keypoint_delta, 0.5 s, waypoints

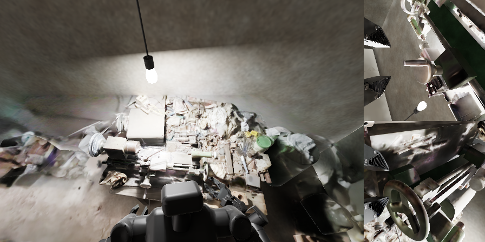R 170 1065 325, -69 25 68, 46 -57 68, 46. L -242 1003 151, 49 -45 75, -74 -66 9, 51. Camera 1161, -1 78 62, 100 1 0

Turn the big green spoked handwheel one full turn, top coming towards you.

R514414509465478442489601453 L500500500504503499497497500
